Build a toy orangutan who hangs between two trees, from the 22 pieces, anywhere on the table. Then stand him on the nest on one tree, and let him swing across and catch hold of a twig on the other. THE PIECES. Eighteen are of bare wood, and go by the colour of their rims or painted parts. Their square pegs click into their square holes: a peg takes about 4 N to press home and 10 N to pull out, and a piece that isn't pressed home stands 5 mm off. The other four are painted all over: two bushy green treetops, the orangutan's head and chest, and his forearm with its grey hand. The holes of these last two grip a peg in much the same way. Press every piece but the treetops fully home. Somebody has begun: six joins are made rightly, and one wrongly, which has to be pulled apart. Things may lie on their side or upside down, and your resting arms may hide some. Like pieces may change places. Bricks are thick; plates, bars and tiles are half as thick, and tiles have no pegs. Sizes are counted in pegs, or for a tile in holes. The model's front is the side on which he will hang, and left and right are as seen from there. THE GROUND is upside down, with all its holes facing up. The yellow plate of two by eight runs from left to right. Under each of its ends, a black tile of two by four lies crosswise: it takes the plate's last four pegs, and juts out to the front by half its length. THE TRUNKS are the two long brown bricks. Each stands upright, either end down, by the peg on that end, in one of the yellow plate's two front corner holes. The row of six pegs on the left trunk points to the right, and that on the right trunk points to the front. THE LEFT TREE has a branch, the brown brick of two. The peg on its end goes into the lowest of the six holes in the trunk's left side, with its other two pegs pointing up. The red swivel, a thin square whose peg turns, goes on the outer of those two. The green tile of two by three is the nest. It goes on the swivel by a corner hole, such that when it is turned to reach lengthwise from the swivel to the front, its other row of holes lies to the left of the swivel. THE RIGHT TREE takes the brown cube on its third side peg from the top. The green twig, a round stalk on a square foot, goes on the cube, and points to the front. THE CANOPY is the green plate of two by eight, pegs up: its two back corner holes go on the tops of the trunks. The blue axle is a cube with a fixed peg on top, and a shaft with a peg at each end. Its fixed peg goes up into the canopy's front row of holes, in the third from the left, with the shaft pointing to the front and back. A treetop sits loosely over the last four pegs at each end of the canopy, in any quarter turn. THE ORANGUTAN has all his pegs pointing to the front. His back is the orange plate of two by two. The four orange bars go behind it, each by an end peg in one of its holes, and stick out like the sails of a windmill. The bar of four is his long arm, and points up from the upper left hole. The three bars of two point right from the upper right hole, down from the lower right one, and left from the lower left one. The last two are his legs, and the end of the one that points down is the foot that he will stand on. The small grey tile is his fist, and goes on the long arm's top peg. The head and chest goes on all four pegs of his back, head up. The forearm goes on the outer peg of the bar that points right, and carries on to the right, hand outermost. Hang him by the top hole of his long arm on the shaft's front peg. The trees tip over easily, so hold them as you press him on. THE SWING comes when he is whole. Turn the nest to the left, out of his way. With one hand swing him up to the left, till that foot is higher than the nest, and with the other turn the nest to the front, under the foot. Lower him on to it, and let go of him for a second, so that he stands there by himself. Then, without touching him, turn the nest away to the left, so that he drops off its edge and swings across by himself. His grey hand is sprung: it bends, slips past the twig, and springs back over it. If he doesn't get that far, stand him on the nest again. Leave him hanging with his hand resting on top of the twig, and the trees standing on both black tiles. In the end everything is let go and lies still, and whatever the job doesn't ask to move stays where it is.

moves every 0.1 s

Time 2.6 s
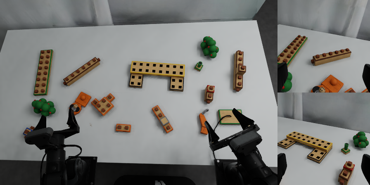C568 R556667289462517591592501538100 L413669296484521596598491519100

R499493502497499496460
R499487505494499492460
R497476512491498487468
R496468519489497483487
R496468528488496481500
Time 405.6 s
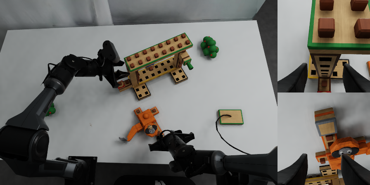C568 R511697279478586546404491472044 L475670339565570528540500408046

R498514493503487494500
R498515496502489495500
R498515497502491495500
R498514497502492495500
R499513497502492495500
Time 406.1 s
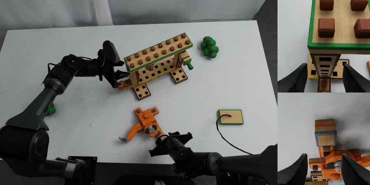C568 R510701277477587545408496460044 L475670339565570528540500408046

R499513497502493496500
R499513497501493496500
R499511497501495497500
R499508498500497498500
R500506498
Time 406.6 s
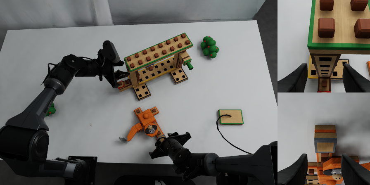C568 R510703277477587544411499455044 L475670339565570528540500408046

R500505498
R501505499
R501505499
R501504499
R500502499
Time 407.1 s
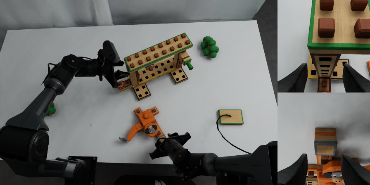C568 R510704277477587544411500454044 L475670339565570528540500408046

hold
hold
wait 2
R497507505
R495514508
R494516510
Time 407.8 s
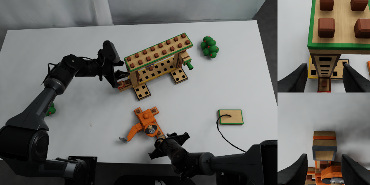C568 R509708277477587543412500453044 L475670339565570528540500408046

R496510509
R497508508
R497508508501501501500
R497508508
R497507507
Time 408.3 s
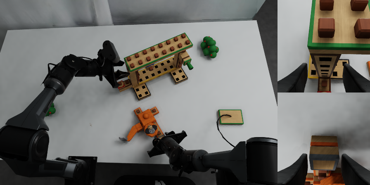C568 R508712279477587544412500453044 L475670339565570528540500408046

R497506507
R498506507
R497506508
R497503506
R497500505
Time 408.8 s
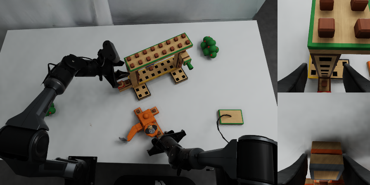C568 R508715281477587544412501453044 L475670339565570528540500408046

R497498504
R497498504
R498498504
R497498504
R497498503
R497498502
